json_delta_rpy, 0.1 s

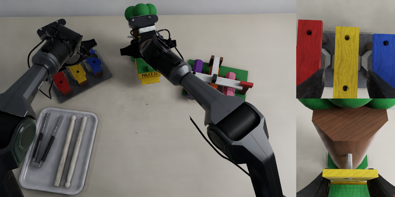R 512 8 138, 65 12 -75, 18 -98 0, 44. L 460 239 134, 34 21 -92, 53 -85 0, 51. Camera -2 1 856, 41 0 -91, 0 -100 0

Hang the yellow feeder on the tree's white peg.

{"right": {"position": {"x": 2.6, "y": 0.5, "z": -0.7}, "rotation": {"roll": 0.1, "pitch": -0.1, "yaw": -0.1}, "grip": 0.31}, "left": {"grip": 0.55}}
